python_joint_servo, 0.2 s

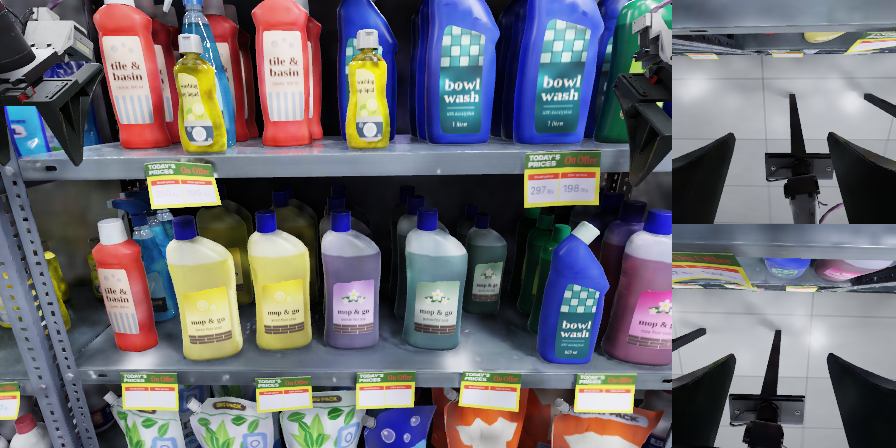R joints -10 77 93 -73 -7 -10, 279 -366 -11, 55 1 -83, 3 -100 1, 87. L joints 12 85 111 -88 5 11, 270 378 25, 48 2 -88, 0 -100 -2, 87. Camera -143 5 76, 94 5 -33, 4 -100 -2
right.servo_j([-0.182, 1.341, 1.617, -1.272, -0.116, -0.181])
right.gripper.move(0.087)
left.servo_j([0.207, 1.481, 1.945, -1.538, 0.081, 0.189])
left.gripper.move(0.087)

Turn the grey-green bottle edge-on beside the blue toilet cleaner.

right.servo_j([-0.155, 1.161, 1.323, -1.032, -0.200, -0.223])
